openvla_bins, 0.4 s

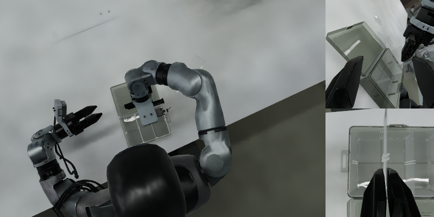R -46 29 767, 17 62 77, -95 31 -4, 2. L -213 10 727, 83 -49 27, 48 37 -80, 58. Camera 864, 1 -11 -99

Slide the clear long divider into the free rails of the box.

130 128 130 132 125 128 0 128 128 128 128 128 128 180
